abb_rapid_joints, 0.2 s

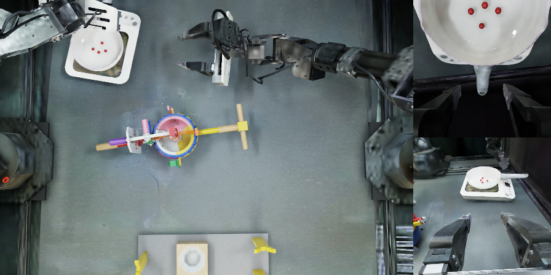R joints -36 28 21 -46 -43 29, 241 59 87, 8 96 -26, 100 -8 0, 48. L joints 46 -4 32 28 38 -53, 320 242 107, 49 -9 -87, 18 98 0, 51. Camera 0 7 849, 7 0 -100, 0 -100 0
T_ROB_R: MoveAbsJ [-36.3,28.1,20.8,-46.5,-43.1,29.1], vmax, fine, tool0;
T_ROB_R: g_MoveTo 48.1;
T_ROB_L: MoveAbsJ [46.2,-3.7,32.1,27.5,38.0,-53.2], vmax, fine, tool0;
T_ROB_L: g_MoveTo 50.8;

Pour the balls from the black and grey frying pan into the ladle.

T_ROB_R: MoveAbsJ [-36.3,28.2,20.8,-46.4,-43.2,29.1], vmax, fine, tool0;
T_ROB_R: g_MoveTo 48.2;
T_ROB_L: g_MoveTo 50.4;
